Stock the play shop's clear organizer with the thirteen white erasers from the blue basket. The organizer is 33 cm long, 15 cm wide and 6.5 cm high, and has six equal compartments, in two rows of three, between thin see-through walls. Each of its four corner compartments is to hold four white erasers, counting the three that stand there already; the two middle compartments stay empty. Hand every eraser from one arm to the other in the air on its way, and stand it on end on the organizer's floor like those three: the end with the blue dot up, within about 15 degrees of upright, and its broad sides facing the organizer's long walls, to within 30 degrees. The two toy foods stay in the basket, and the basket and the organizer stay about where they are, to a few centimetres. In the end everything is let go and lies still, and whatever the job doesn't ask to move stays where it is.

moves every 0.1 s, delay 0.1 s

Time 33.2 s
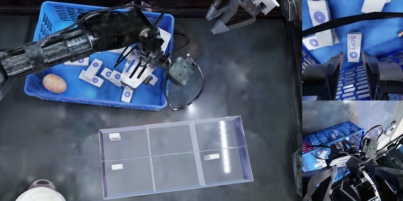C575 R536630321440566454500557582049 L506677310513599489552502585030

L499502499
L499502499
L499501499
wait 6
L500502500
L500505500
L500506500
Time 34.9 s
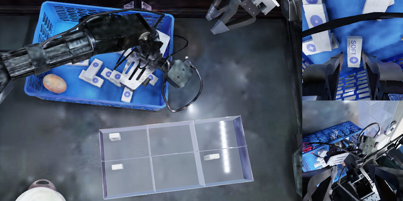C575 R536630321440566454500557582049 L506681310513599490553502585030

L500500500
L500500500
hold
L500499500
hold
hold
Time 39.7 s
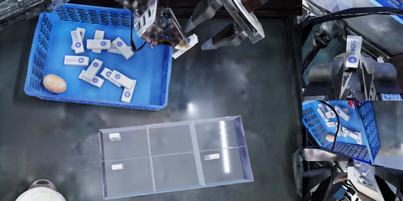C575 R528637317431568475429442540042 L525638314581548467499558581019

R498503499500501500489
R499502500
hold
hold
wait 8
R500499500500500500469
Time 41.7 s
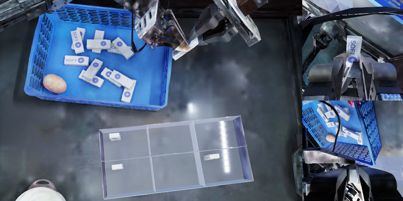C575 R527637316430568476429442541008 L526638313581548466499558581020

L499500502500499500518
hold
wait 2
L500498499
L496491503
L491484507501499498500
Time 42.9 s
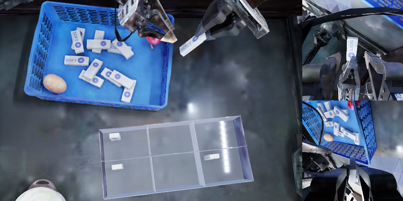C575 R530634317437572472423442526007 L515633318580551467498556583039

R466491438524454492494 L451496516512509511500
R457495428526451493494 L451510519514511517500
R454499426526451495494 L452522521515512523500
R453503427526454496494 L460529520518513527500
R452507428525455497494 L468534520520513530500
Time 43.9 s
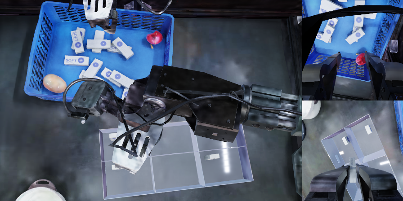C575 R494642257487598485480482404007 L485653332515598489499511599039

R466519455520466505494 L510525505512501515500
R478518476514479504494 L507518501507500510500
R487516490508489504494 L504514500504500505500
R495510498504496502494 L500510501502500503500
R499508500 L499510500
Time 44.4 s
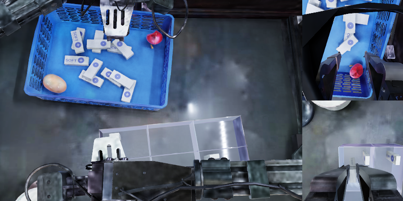C575 R486652245487599497512499401007 L487659334502600499500501600039

R501504499 L499509498
L500508498
R500498499 L500506498
R500497499 L501506498
R500497499 L501505498
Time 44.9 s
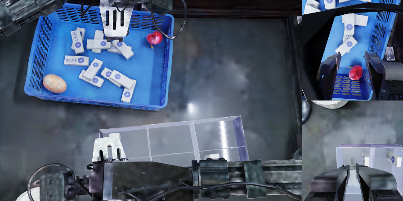C575 R487654246488599498512499401007 L487660333501600499500501600039

R499496499 L501505498
R499496498 L500504498
R499496498 L501504499
R499496498 L501503499
R499496499 L501502499
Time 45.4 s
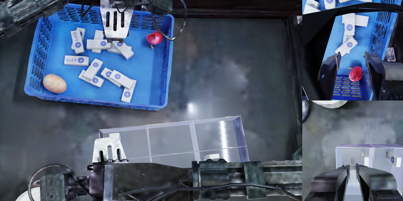C575 R487654246488599499513500401007 L487661333500600500499500600039

R499496500
R500496500
R500497500
R500497500
hold
hold
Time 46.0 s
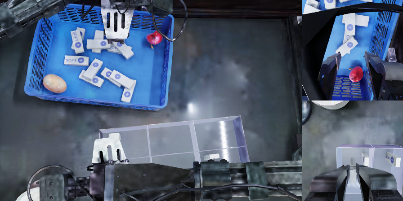C575 R487653245487599499513500401007 L487662333500600499499501600039

hold
R500505500 L490496502500499499500
R500511500 L479493504
R500522500 L461498505501498499500
R500533500 L448501508502497498500
R501535500 L458520506
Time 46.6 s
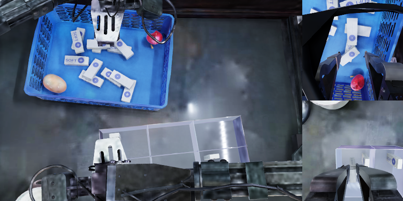C575 R487656245485599499513500401007 L479664332499600498498502600039

R501536500 L474536504500499500500
R502530500500500496494 L493534496499502500500
R502526500500500496494 L503527491499503500500
R502521500500500497494 L504519492
R503519500 L503514494
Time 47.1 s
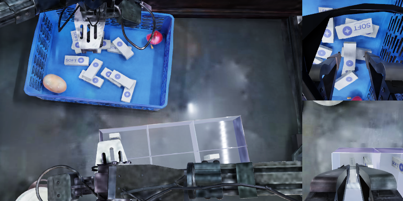C575 R486664245485599499512500401007 L472675332500600499497501600039

R503517500 L500508497
R503515500 L497505499
R503514499500500497494 L498504499
R503513499 L498503499
R503513499 L498503499
R503513500500500497494 L498503499
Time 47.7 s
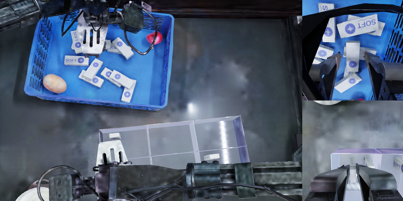C575 R486665245485599499512500401007 L472677331500600499498501600039

R502509500 L498502500
R501506500 L499502501
R501503500 L499501501
hold
hold
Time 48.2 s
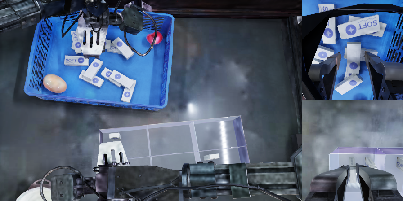C575 R487668245487599499512500401007 L472678331500600498499502600039

R500502501
R500505500
R500507501
R500507501
R500507501
R500500500
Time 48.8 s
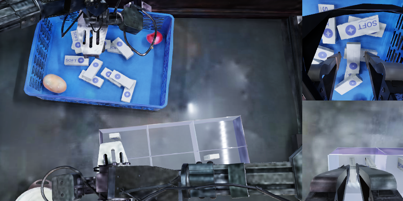C575 R487669245487599499512500401007 L472678331500600498498502600039

hold
R500499500
R500498500
R500497500
R499496500
R499496500
R498497500
R498497500
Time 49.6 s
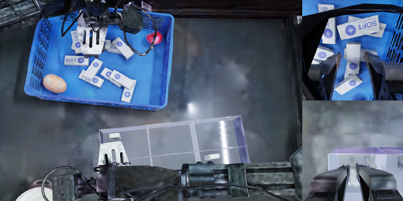C575 R487669245488599499512500401007 L472678331500600498498502600039

R498497500
R498497500500500501514 L500500500500500500460
R498497500500500501511 L500500500500500500460
R497497500500500501508 L500500500500500500474
R498497500 L500500500500500500480
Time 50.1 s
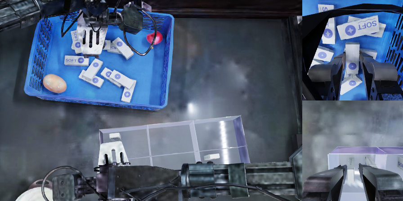C575 R487669245488599499512500401017 L472678331500600498498502600021

R499498500 L500500500500500500480
L500500500500500500480
R496486500500500502500 L502490502501500499490
R494474500500500504500 L505480504503500497490
R496460500500500504500 L505471504503500497490
R499449500500500503500 L505463504503500497490
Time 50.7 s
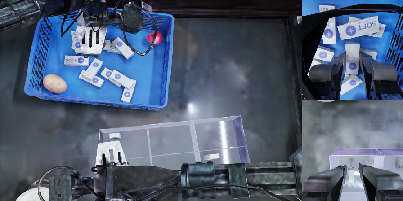C575 R486665245487599499512500401017 L472676331500600499498501600020

R512451509496509501500 L504454504501499496490
R526460518492517499500 L502449505499497494490
R540464535486527499500 L513447500495494488490
R550467550483534498500 L524447495491492482490
R555469559481538498531 L539456487486491478490
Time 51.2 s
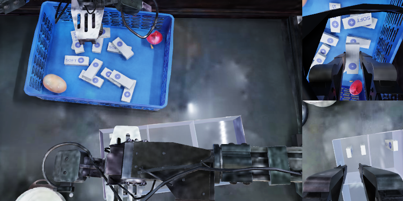C575 R496648253486598489485487402017 L475660331510599493493508599020

R556472561480538498531 L549463482483490475490
R555475561479538499520 L556467476482492474490
R553478561478538500500 L560472473481493474490
R552481562478539501500 L561475473482494475490
R551482562478539502500 L562476474482494476490
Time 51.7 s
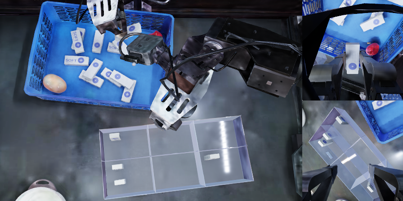C575 R518636282475592472435462434048 L497647323546584473489536593020

R548486564476540503500 L560478475484496478490
R545490565474541504500 L556480475485497480490
R539492565473542506500 L548478480489498483490
R534494564473542508500 L541475486492498485490
R517501550475538509500 L530480490496499489490
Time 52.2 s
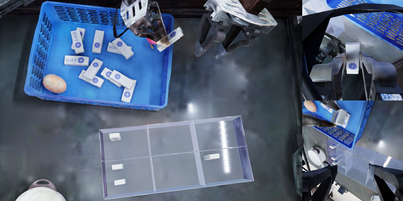C575 R534630308451580465416446494048 L517641317567564462496554584019

R502506538478534510500 L522485491497499492490
R483514513484521508500 L512499490497500497490
R473520495490511505500 L506508489496501501490
R475521488494504502500 L504507490497501501490
R480519486496501501500 L504502491
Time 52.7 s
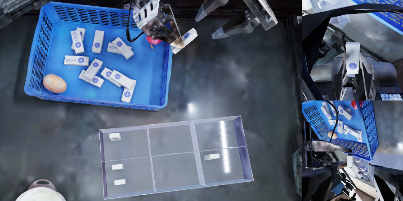C575 R531631320431566472428441537048 L523640315571558461498558582019

R490516491497501500482 L504498493
R495513494497501500482 L503498493
R498511496497500500489 L502498494
R499509496 L503497494
R500508497 L502498494
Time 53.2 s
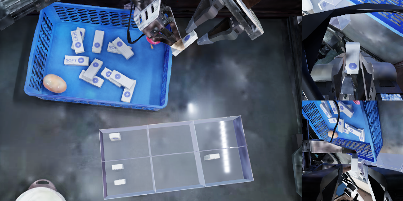C575 R527634317430565472429441538031 L523640314571558460498558581019

R500507497 L502497497
R500507497 L501498499
R501506497 L500498501
R501503498 L500498501
R500502499 L500498500
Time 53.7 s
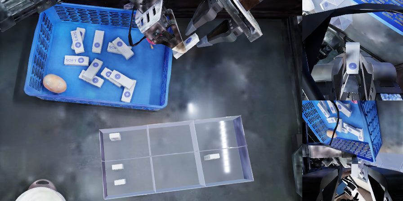C575 R527636317430565470429441539031 L524640313571558459498559581019

hold
hold
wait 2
R500500500500500500469
R500500500500500500469
R500500500500500500483
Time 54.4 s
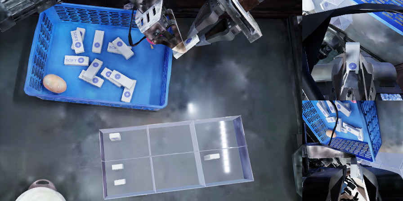C575 R527636316430565470429442539009 L524640313571558459498559581019

R500499500500500500492
R500499500500500500493
R500499500500500500493
L500499500501500500521
L500499501501500500521
L500499500501500500518
hold
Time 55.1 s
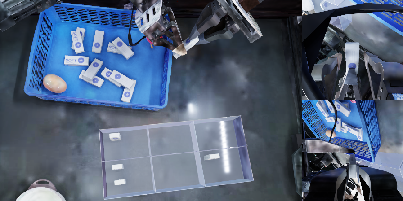C575 R527636316430565470429442539008 L524641313571558459498559581039

hold
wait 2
L492489506500500499500
L485479513501499498500
R506490506503500500493 L471479512507503499500
R512480511506499501493 L460484510512506501500
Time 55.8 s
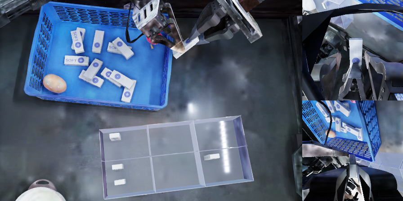C575 R527636316430565470429442539008 L521636314571558460500557582039

R510477499511487498493 L448496510524516504500
R507478487516477495493 L442506509533525506500
R496485463522465493493 L441518515538533509500
R485489444526458492493 L443526520539536512500
R476493431528454493493 L449538524536540515500
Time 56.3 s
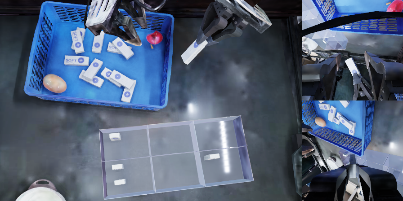C575 R528631307449577463417444497008 L497636318551581471536511593039

R472497427529453494493 L454545524534543517500
R470504427527454496493 L458548527530545520500
R468509429526455497493 L461549529527545522500
R467512431526455499493 L470543531522539520500
R466514432526455501493 L478535533518533517500
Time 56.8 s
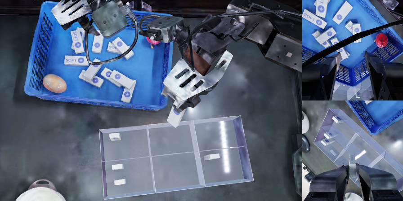C575 R516634273480594471444465425008 L480651330515599493588490547039

R466518434525456502493 L478533528510520514500
R466521437525456503493 L477530523504510511500
R472523451522462504493 L485526510500504508500
R477524464519467505493 L494523500498502506500
R485522484513480504493 L498520495498501504500
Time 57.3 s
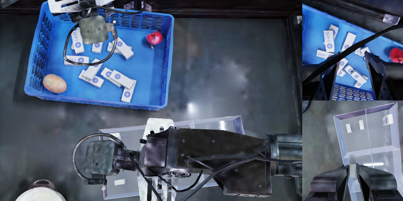C575 R505644246488599494503494400008 L474657337502600501596497528039

R491521497507490503493 L498516496498501503500
R498518503503496500493 L498515497498500503500
R502516505502499498493 L497513498498500503500
R503510504 L496513499498499503500
R502507504 L496513499498499503500
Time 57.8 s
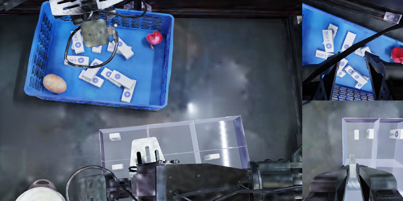C575 R503650245487599498512499401008 L475658337502600501596498526039

R501504504 L497512499498499503500
R501504504 L497508499
R501503504 L498504500
R501503504
R501503502
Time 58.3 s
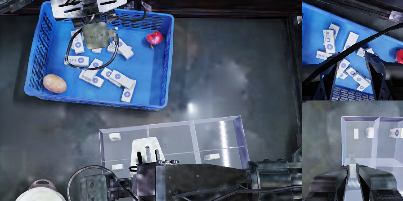C575 R503650245488599498513500401008 L474661336500600499596501527039

R500502502
hold
hold
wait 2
R500506500 L490496502501500499500
R500511500 L480493504502499498500
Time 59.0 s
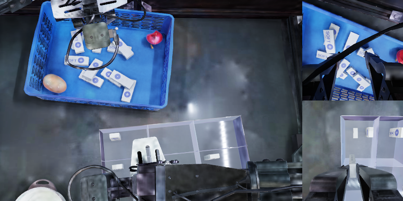C575 R503651245488599499513500401008 L473662336499600498596502527039

R499525501 L462499505502498498500
R499534500 L448505505502498498500
R499535500 L459523503501499499500
R500530501 L476537501500500500500
R500521500 L495534495
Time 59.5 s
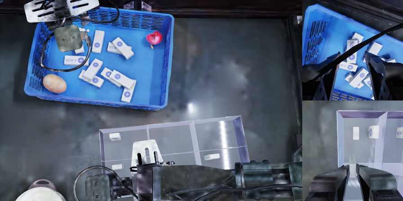C575 R503662245488599499513500401008 L459667337500600499595500530039

R500514501 L504529490500504501500
R500510500 L505519491500504501500
R500508500 L504514493
R500504500 L501508496
R500502500 L499506497
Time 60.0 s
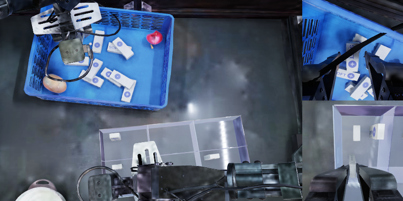C575 R503668245488599499512500401008 L459676335500600500596500528039

L499504498
L499504498
L499503498
L499503498
L499502498
L500501498
L500501499
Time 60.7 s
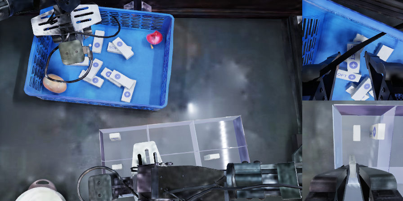C575 R503668245488599499512500401008 L459677335499600500596501527039

hold
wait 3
R500500500500499500514 L500500500500500500460
R500500500500500500511 L500500500500500500460
R500500500500500500508 L500500500500500500474
L500500500500500500480
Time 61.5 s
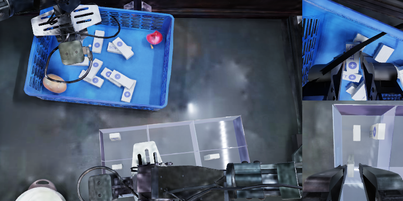C575 R503668245488599499513500401017 L459677334499600499596501527020

L500500500500500500480
L501500499500500500480
R497488500500500502500 L502488502501500498490
R494476500500500504500 L505477505502500497490
R494459503500501504500 L503460507502498497490
R494443506499503504500 L501445509502497497490
R501441517494515503500 L510441504498484491490
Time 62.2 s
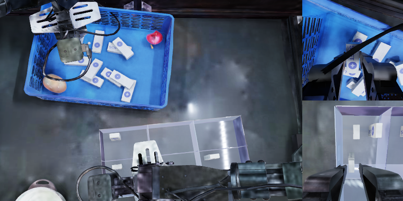C575 R504663246488599499512500401017 L459672334500600499596501527020

R508446527489526502500 L518443500494471486490
R520452545483537501500 L536453491487460483490
R529457558480542500500 L551460484482456481490
R534461566478545500531 L562465479476454480490
R536466568477545501531 L567469478472454480490
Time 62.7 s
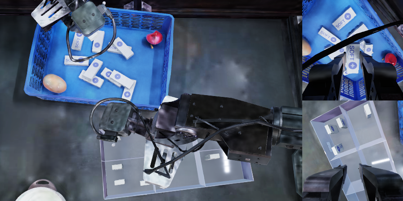C575 R511645262486598485466481408023 L472654331522597487570493571019

R536469568477544503519 L573470476468457482490
R535471568477543504500 L577470475465459483490
R533474570476543506500 L578472474463465485490
R531478573476543507500 L578472474463469486490
R529480572475543509500 L568471481469477488490
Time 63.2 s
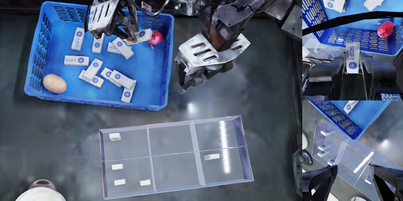C575 R526634294466588467419455461047 L502645320556576468514530595019

R526483571475543511500 L559468488476483488490
R516490557477539512500 L543473493484489491490
R508497544479535512500 L532479495490493493490
R490507517485522510500 L518491494494497497490
R478514498490512507500 L509501491496500500490
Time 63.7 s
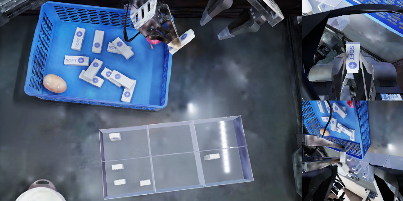C575 R535631320436570470424443530047 L522640315571559461498557582019

R477514490495505504500 L505500494
R480511489497502502500 L504494498
R487507493499500501483 L503491500
R490505495499500501483 L503490501501499497490
R492503495499499501489 L503490501501499497490
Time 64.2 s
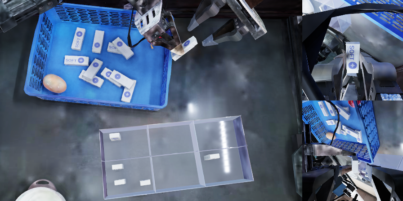C575 R529636318431566472429442539037 L523642313569559459498559581019

R494502495 L502489501
R495501496 L501490500
R496500496 L501491500
R496500497 L501492500
R496500497 L500492500
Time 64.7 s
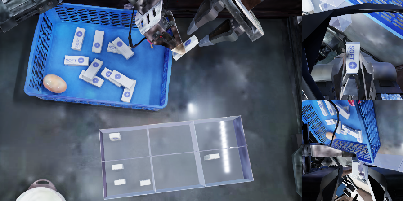C575 R528636317431566471429442539031 L524642313570558459498559581019

R496500497 L500494501
R497499498 L500496500
hold
hold
hold
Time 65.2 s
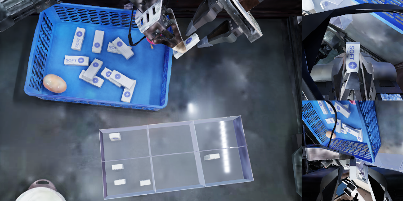C575 R527636317430566471429442539031 L524640313571558460499559581019

hold
hold
R500500500501500500469
R500500500501500500469
R500499500500500500482
R500499500500500500492
